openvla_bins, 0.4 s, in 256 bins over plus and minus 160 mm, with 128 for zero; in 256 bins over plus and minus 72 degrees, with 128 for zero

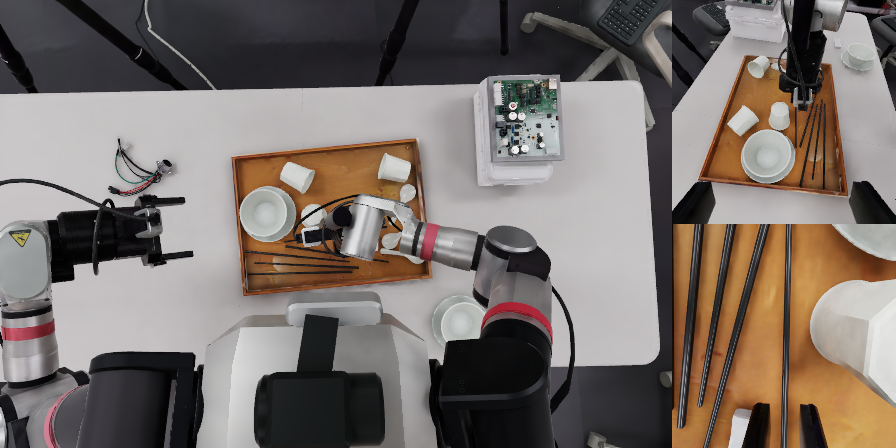R 15 21 1066, -17 7 98, -15 -99 5, 17. L -287 7 808, 81 -9 58, 19 98 -12, 88. Camera 1106, 0 -5 -100

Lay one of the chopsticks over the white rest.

127 128 132 128 128 128 48 128 128 128 128 128 128 255
